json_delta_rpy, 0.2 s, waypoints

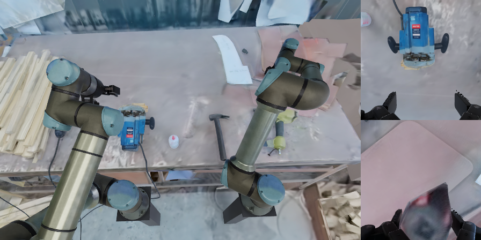R 705 -551 59, -1 0 -100, 84 55 -1, 74. L 366 366 422, 47 -1 -88, 1 100 0, 88. Camera -188 49 1080, 53 1 -85, -3 -100 -3

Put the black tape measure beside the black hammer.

{"right": {"position": {"x": -7.7, "y": 12.2, "z": 44.0}, "rotation": {"roll": -0.1, "pitch": -0.3, "yaw": 0.1}, "grip": 0.39}}
